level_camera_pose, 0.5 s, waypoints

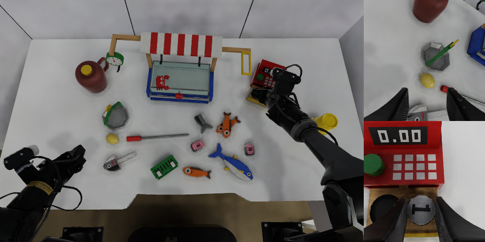R 301 713 328, 22 79 57, 93 1 -37, 28. L -274 587 106, 9 70 71, 86 -41 30, 38. Camera 757, 0 95 31, 100 0 0
R575678332522579557593501463028 L432647276509570571586459530038

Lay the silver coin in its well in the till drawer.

R575681332522579557593501463022 L432647276509570571586459530039
